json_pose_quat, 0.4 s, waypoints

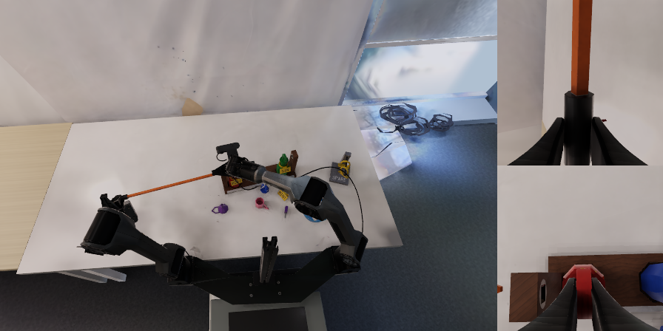R 348 93 137, 48 10 -87, 19 -98 -1, 10. L 250 536 119, 90 8 -43, -43 -10 -90, 20. Camera -183 39 1031, 52 -1 -86, -6 -100 -3
{"right": {"position": [0.348, 0.093, 0.137], "rotation": [0.029, -0.963, -0.092, -0.252], "gripper": 0.010}, "left": {"position": [0.250, 0.536, 0.119], "rotation": [0.383, -0.642, 0.553, -0.369], "gripper": 0.020}}

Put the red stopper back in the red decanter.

{"right": {"position": [0.346, 0.092, 0.126], "rotation": [0.029, -0.963, -0.092, -0.251], "gripper": 0.004}, "left": {"position": [0.250, 0.537, 0.119], "rotation": [0.383, -0.642, 0.552, -0.368], "gripper": 0.000}}
